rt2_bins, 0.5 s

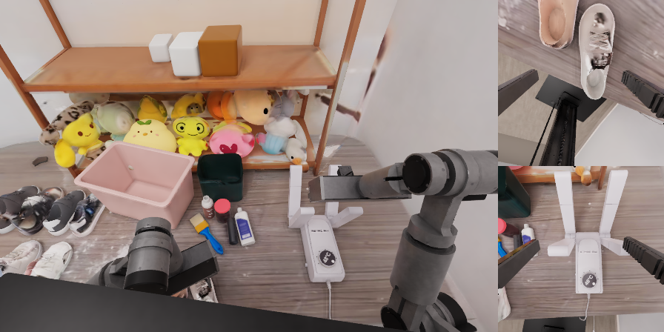R 519 -150 280, 52 9 -85, 16 -99 -1, 92. L 300 171 111, -1 -1 -100, 57 -82 1, 92. Base. Head 7 46. Camera 141 7 753, 69 8 -72, 13 -99 0

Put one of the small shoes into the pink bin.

0 128 128 128 128 128 128 0 128 128 128 128 128 128 0 146 118 127 128 128
